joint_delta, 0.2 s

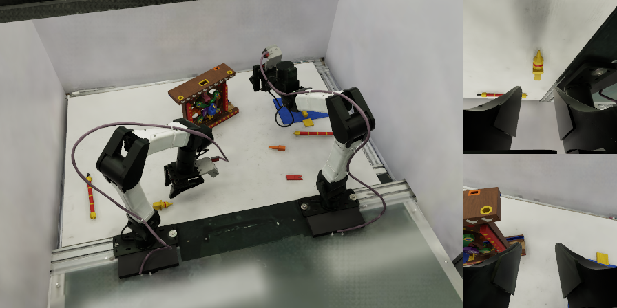R joints 16 88 51 27 -1 0, 458 -178 220, 95 27 -17, 27 -96 0, 49. L joints -50 86 55 -69 -5 28, 130 198 87, -6 20 -98, -98 -20 1, 46. Camera -595 162 1148, 61 -14 -78, -22 -98 0

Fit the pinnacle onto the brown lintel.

R500500500500500500501 L489530416568457524499
